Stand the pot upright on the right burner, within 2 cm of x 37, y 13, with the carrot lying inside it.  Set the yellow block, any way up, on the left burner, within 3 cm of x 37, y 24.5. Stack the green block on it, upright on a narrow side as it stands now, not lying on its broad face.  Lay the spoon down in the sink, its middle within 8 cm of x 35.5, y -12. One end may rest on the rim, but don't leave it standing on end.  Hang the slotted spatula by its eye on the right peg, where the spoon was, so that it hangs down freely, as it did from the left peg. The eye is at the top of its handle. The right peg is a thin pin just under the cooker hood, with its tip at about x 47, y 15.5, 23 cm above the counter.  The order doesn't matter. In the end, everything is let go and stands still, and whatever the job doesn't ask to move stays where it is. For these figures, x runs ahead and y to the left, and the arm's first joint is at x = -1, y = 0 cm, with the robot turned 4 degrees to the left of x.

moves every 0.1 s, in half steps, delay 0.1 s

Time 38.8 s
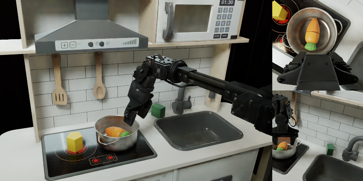C523 R508579400476595520439501421044

R557516540506512506500
R548512551506514506500
R538510561506514506500
R535510567506514506500
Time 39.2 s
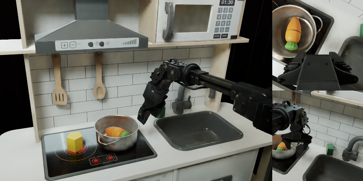C523 R517582408474593525433501425044

R524510547503510503500
R520508548503508503500
R517506562506508506500
R520508565504510504500
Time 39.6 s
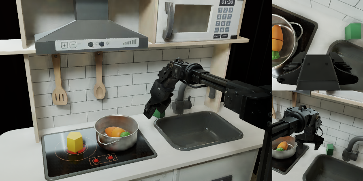C523 R521584419472591530428501430044

R523512565501510504500
R518510564501508504500
R515510550501508501500
R513510538499506501500
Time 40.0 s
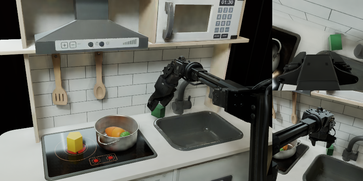C523 R524585432471589535424500435044

R508504534500506503500
R510506530500506503500
R508504523499506501500
R507504518
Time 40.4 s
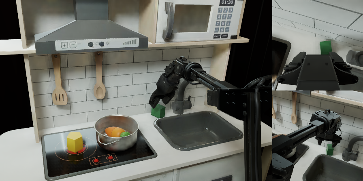C523 R526586439471588537422500438044

R504502510
R503502508499502501500
R503500511
R506500514499504501500
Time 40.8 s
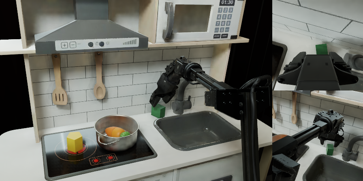C523 R526586442470588538421500439044

R506502514
R503502508499504501500
hold
hold
